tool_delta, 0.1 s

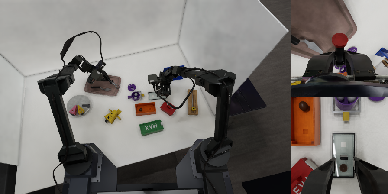R 71 888 512, -37 93 -4, -11 -1 99, 30. L -247 864 592, 59 81 0, 61 -45 66, 13. Camera 942, -1 88 47, 100 1 0

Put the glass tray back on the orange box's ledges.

R500500500500500500501 L523491492503500477488
